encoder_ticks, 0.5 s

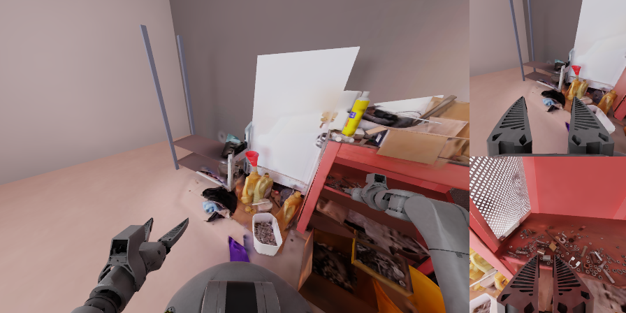R joints -54 -29 30 -111 41 -64 -16, 576 -591 35, 75 -33 -58, -40 -92 0, 35. L joints 128 -4 -8 -163 -6 17 -5, 335 260 97, 93 1 -37, 1 -100 2, 119. Base. Camera 37 24 548, 86 1 -50, 2 -100 1
1438,1722,2392,784,2515,1320,1871,35,3503,2008,1957,197,1977,2237,1988,119,0,0,2048

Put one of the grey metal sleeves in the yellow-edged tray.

1447,1711,2367,817,2521,1352,1857,35,3503,2008,1957,197,1977,2237,1988,119,0,0,2048
